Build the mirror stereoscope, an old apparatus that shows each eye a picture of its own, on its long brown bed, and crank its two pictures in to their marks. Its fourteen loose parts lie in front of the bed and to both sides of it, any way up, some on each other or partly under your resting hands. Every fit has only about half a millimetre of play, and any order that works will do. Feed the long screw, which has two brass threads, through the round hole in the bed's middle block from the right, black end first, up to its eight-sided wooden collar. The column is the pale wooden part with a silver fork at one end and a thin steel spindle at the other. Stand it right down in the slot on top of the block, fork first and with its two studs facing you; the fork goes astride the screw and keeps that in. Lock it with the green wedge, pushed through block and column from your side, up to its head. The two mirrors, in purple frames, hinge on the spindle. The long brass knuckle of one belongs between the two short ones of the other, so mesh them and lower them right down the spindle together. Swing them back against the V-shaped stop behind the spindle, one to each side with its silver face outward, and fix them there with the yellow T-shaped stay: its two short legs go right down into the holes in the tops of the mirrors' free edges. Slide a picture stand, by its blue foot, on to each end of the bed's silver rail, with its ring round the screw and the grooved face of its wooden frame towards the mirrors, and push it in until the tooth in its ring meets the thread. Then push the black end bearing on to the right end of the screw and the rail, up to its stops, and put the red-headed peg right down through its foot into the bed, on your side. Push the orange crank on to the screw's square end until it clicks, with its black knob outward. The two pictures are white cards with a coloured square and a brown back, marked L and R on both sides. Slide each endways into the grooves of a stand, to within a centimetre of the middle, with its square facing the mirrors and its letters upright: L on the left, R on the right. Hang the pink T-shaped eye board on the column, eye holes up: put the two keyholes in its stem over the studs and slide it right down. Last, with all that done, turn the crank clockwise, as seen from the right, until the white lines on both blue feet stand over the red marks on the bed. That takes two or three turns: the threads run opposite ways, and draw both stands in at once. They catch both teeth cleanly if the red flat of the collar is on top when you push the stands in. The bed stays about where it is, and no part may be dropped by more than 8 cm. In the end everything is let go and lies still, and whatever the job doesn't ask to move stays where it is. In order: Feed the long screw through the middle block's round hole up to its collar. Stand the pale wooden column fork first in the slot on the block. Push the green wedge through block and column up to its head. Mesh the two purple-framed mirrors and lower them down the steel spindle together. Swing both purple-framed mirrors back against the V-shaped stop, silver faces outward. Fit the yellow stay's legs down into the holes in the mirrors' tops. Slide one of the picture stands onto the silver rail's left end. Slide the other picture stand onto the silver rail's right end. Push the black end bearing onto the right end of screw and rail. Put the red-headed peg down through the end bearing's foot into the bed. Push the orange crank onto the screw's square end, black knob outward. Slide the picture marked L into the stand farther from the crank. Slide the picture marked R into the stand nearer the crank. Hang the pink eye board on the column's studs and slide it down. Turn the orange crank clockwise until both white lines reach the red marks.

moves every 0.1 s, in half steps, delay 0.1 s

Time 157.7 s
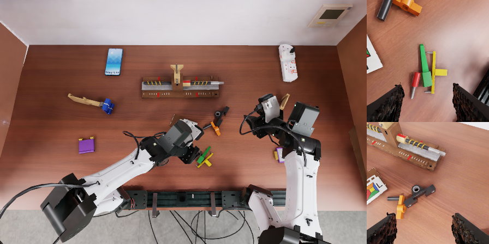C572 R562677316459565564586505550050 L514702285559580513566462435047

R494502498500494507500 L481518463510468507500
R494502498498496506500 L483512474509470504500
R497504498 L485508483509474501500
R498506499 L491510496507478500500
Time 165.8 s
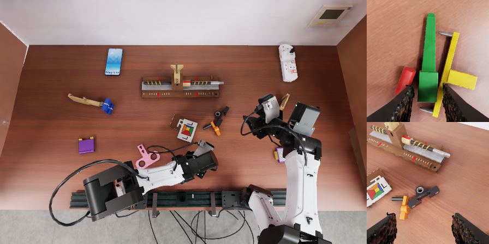C572 R561677315455564563585508552050 L519725279529591529583491444027

L497508498
L495510497
L497510498
L495510497
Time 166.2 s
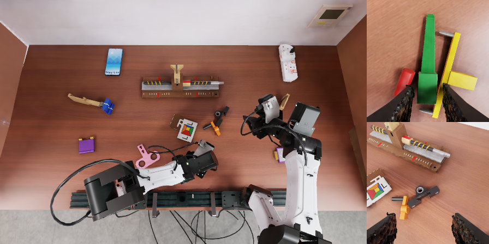C572 R561677315455564563585508552050 L520725280530591529583491444027

L493510496
L492510497
L492510497
L493510496
L493510496
L493508496
L493508496
L492508497
L492508497
L492508497498502503473
L492508497499500504473
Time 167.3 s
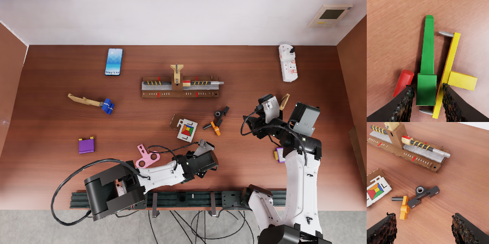C572 R561677315455564563585508552050 L520726280530591529582490444023

L489508498499500504482
L489508498499500504482
L489508498499500504482
L497466498501498498490
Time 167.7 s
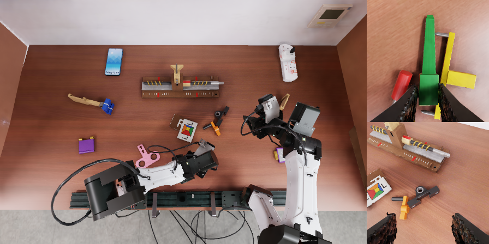C572 R561677315455564563585508552050 L520725280531591528582490444019

L503424499502494494490
L503412502503496495490
L516406508504498491490
L527422513506500487490
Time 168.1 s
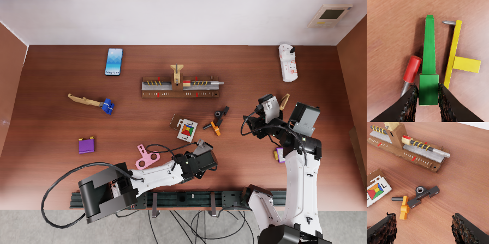C572 R561677315455564563585508552050 L517722278525593526583494444019

L525440512507498486490
L521454509506498487490
L517456507506498487490
L519456508506498487490
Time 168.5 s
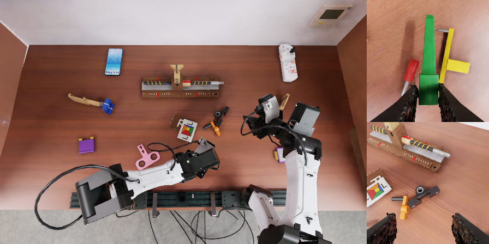C572 R561677315455564563585508552050 L518718279525593526583493444019

L519456508506498487490
L517462507505498489490
L509476504504498493490
L503490502
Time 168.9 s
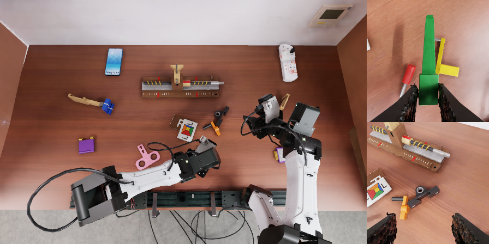C572 R561677315455564563585508552050 L520714279530591528582490444019

hold
hold
hold
hold
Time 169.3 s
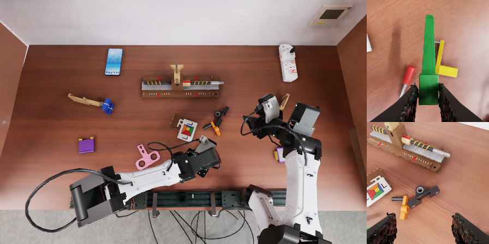C572 R561677315455564563585508552050 L520713280530591529583490444019

hold
hold
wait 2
R475494505492496509500 L484498506497508493490
R451490508483494518500 L468494515496514488490
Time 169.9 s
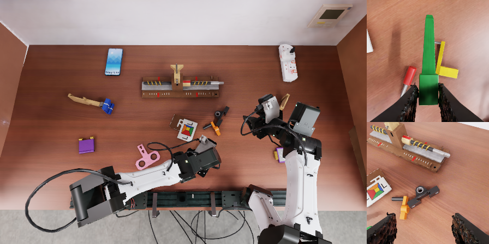C572 R561677315455564563585509552050 L520713280530591529583490445019

R426480506477492528500 L455478520497522479490
R414460503477492530500 L449472522501530474490
R437458504486494524500 L468484505501528481490
R438458495483496525500 L473480501503532481490
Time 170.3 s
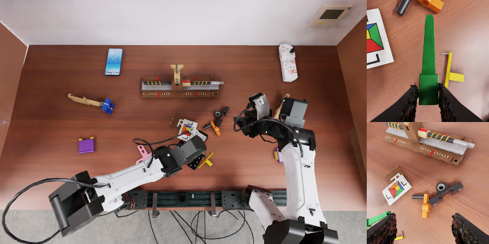C572 R551678314445567550581526553050 L514706287543585531579481442019

R431462485479494527500 L473474501508534477490
R415458477473492530500 L462460510516532472490
R412456473470492530500 L466448508521534468490
R414454471467492528500 L465458498525536473490
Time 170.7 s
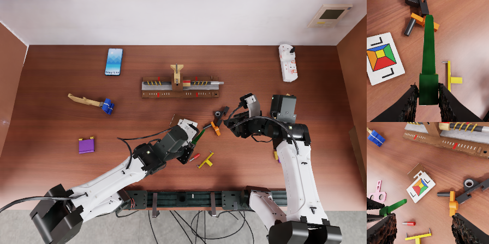C572 R541677309436567537575544549050 L509697292558574533571474434019

R415452469465492527500 L465468491528536476490
R416450468462494525500 L465478484531536480490
R419450467463494523500 L466482482533534483490
R441458480473496518500 L480496479523530491490
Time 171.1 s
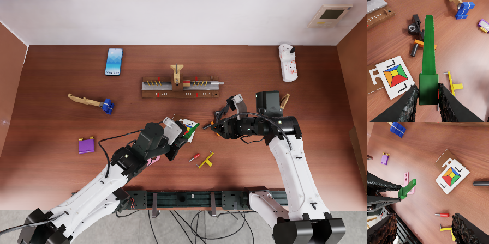C572 R528673302427566519567562540050 L502687295572558539560477423019

R449460483477498516500 L484500477521528494490
R453464481479498513500 L486502478521524494490
R451462479481496511500 L484502480522522493490
R460466485486496510500 L489504481516520494490
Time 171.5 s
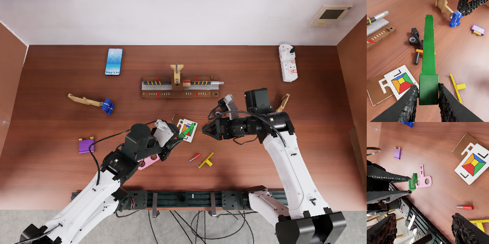C572 R521671297424565508563571530050 L498683295577549541553485417018

R464474493492496509500 L493512481511518498490
R466480497496498507500 L495516482508516498490
R468482501498498506500 L497516483507514500490
R470484502500498507500 L496518485506512499490
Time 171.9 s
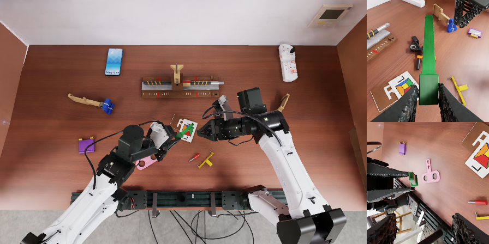C572 R517670295423564502562574526050 L496681294580544541550490414018

R474490499498498506500 L496518485506512499490
R473494497498496506500 L496520485506512499490
R476496496 L496518485504512501490
R481498497 L498520484502510501490
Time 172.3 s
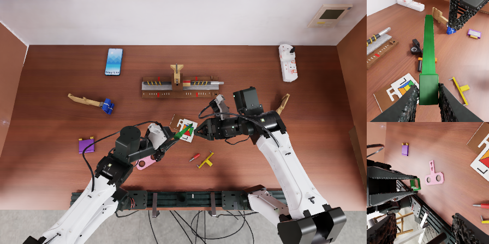C572 R514670296422562503561575526050 L495680294581541542548493413018

R486500496 L500522486500510500490
R487500494 L502526487499508502490
R489498495 L502526487497508501490
R489498495 L501524488499508502490
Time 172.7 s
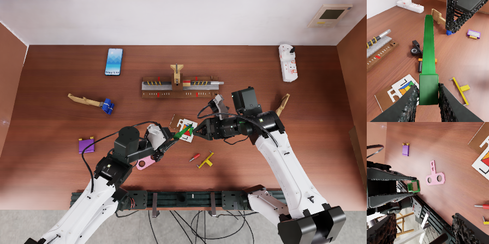C572 R513670296422562502561575525050 L495679294582540542548494412018

R489496495 L501524488499508502490
R491498496 L501520491499506502490
R494498498 L502512494
L502506497
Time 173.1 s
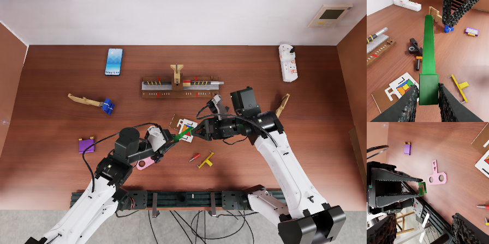C572 R512670295421561501560576526050 L495682293582540540545495411018

hold
hold
hold
R484508502
R473516501501498503500
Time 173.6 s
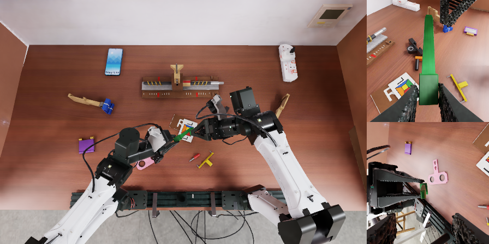C572 R511670295421561501559576527050 L495682292583540539545495411018

R475520498
R482522498
R484520499
R486518500
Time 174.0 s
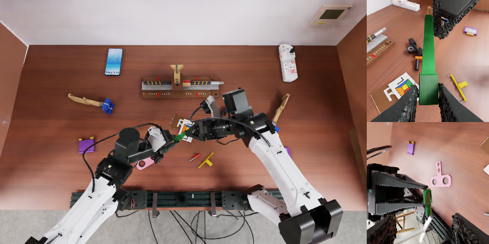C572 R507672295419559500556577529050 L495682292583540539545495411018

R488518499
R493518503498504496500
R492518504499504494500
R492518504499504494500
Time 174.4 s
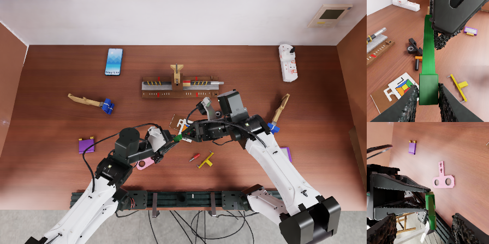C572 R504673295419558499555578528050 L495682292583540539545495411018

R495516504499504494500
R499514504499504494500
R504512505501504496500
R504510505501504496500
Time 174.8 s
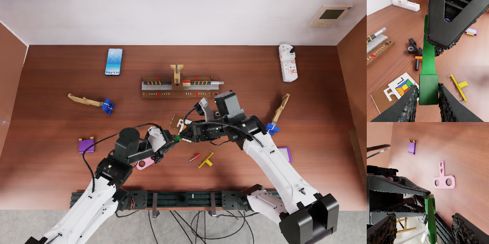C572 R502675294419558498556578528050 L495682292583540539545495411018

R506508506502504494500
R506506506502504494500
R506506506503504495500
R504504505
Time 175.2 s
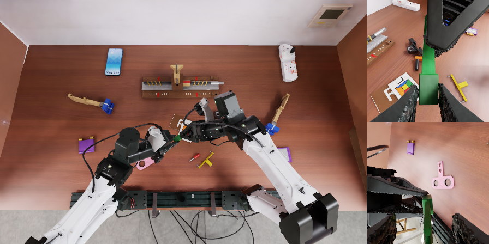C572 R502675295419559499557578527050 L495682292583540539545495411018

R503502502
hold
hold
hold
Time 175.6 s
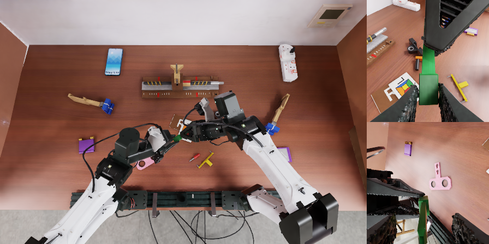C572 R503676295420560500558577527050 L495682292583540539545495411018

R498498499500500500460
R498496499500500500460
R500496500499500502473
R500496500502500501491
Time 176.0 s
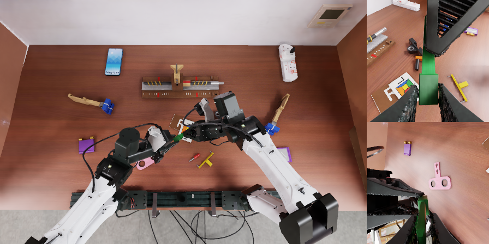C572 R503676295420560500558577527007 L495682292583540539545495411018

hold
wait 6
L500500500500500500515
L500500500500500500515
L500500500499500502512
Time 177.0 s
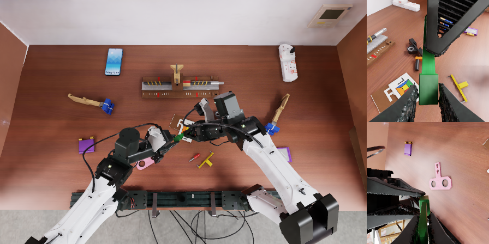C572 R503676295420560501558577527005 L495682292583540539545495411025

L500502500
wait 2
L481478492501500498500
L463458487504500498500
L465450488511502495500
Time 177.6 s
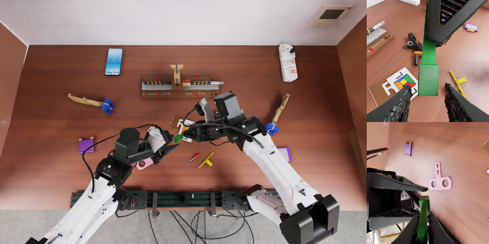C572 R503676295420560501558577527005 L493684291581544538547491412032

L481446492516506494500
L491464489512510496500
L491476489507508497500
L489474491509508497500
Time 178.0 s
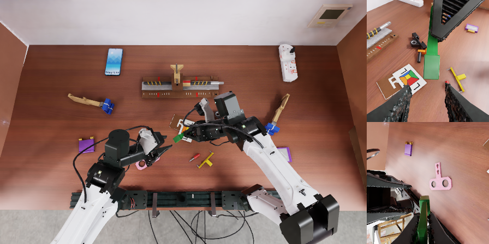C572 R503676295420560501558577527005 L488681289581543540548493412032

L491472492509508497500
L491472492509508497500
L497472493511506495500
L502470497511506495500
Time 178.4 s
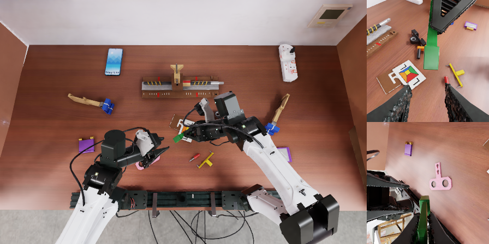C572 R503676295420560501558577527005 L486681288581543540547492412032

L504474498509506497500
L504476501508506496500
L504476501507504497500
L504478501507504497500
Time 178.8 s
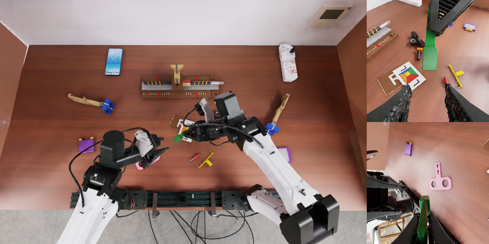C572 R503676295420560501558577527005 L486680288582542539546493412032

L502482501507504497500
L502488501
L500492500
L500496500
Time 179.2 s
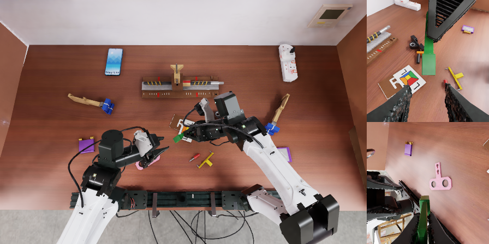C572 R503676295420560501558577527005 L486678288583540539545495411032

hold
hold
hold
R509486518494502501497 L504498505510498507525
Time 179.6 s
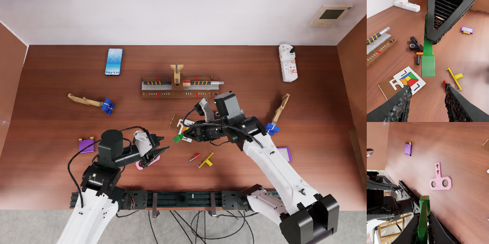C572 R503676295420560501558577527005 L486677288583540539544495410032

R519470537491506503497 L508494510520498513525
R527458554481508504497 L507486519530494520512
R527446564481510507497 L505482525538490526500
R526444565476510511497 L502476530543486526500
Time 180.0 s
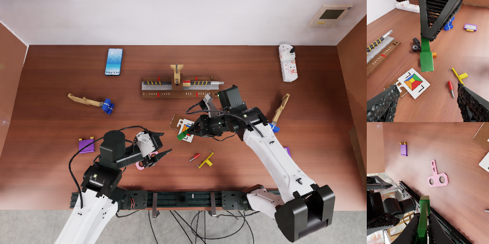C572 R507676299422562496562578513005 L487676289581541542544505410056

R524446564475512512497 L498474532544482527500
R494432559481512518497 L495468533545478526500
R467418550484512523497 L492462533545478526500
R450414532493510524497 L488458533545476523500
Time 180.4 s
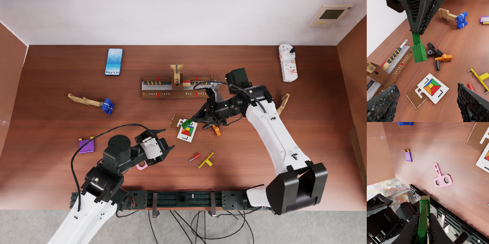C572 R510671309420559493560580495005 L489671291575539554545530416056

R447416518499508523497 L484454530545474523500
R459438504499504516497 L483452525544472520500
R478450497498502511497 L482448524544470517500
R491456499502502508497 L482452524545468516500
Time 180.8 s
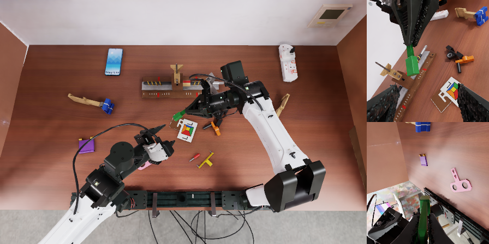C572 R503665312415553494553584490005 L489665294567532567546552428056

R493458500507500507497 L483458525545466516500
R493460500507498507497 L489474527542464516500
R493460500510498507497 L492496526541464518500
R494466498508498506497 L499532531536462522500
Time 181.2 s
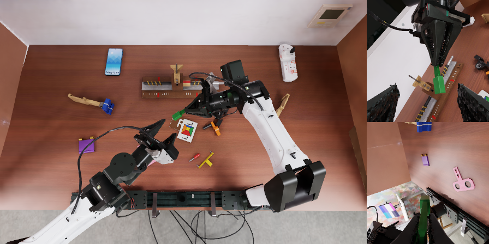C572 R503663313414552495552585489005 L491652296560512579552569450056

R498478496505498503497 L504560529533462527500
R499484497 L496576517524464526500
R499492497 L486582503517466526500
L477572494513468521500
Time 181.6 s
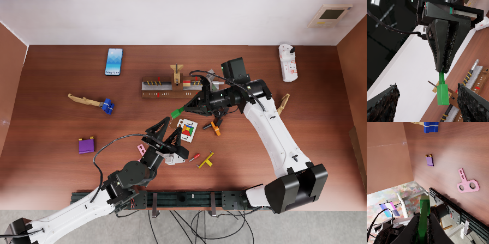C572 R502659313413550496550586492005 L494654298549496587555579474056

L477562494511472517500
L479554498503478517500
L481552507499482516500
L484542509501484510500
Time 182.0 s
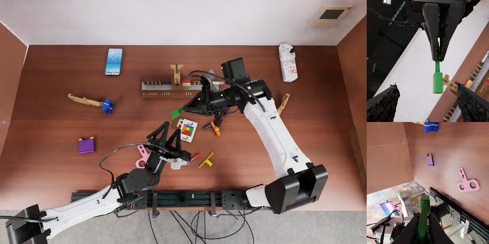C572 R502659312413550495550586491004 L493658298540490591554583486056

L488542511499486509500
L488548514498486511500
L487542513499488509500
L484538509497490508500
